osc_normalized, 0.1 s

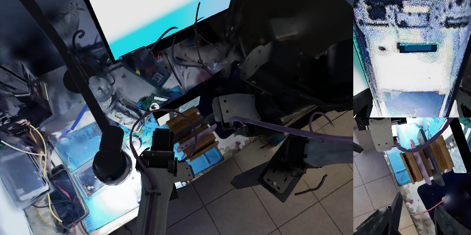R 194 -203 271, 29 26 -92, 76 -65 6, 41. L 264 0 19, 2 11 -99, -86 50 4, 79. Camera 184 12 762, 23 -26 -94, -75 -66 0

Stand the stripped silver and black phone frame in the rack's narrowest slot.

[0.002, 0.006, 0.000, 0.000, 0.000, 0.000, 0.09, -0.030, -0.001, 0.066, -0.026, -0.033, -0.002, 0.14]
